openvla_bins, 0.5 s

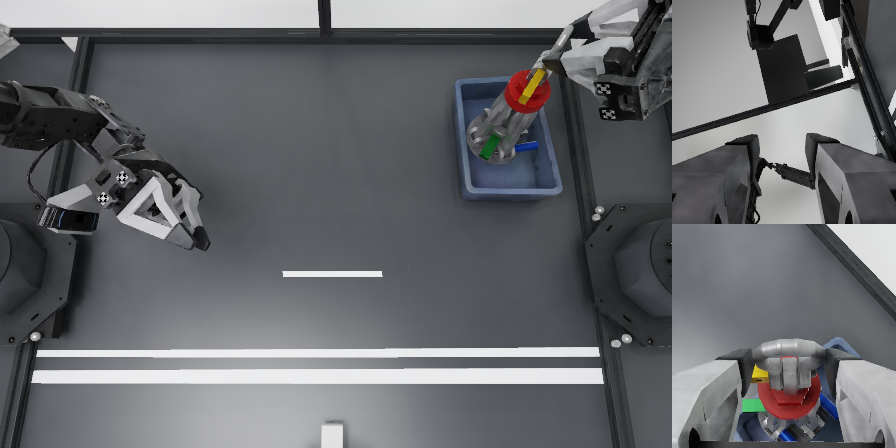R 236 -184 487, -63 -25 74, 59 -77 24, 39. L -163 20 540, 68 70 -20, 22 7 97, 26. Camera 704, -1 -29 -96

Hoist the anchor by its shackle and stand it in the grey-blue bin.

140 127 128 128 128 127 0 128 128 128 128 128 128 112
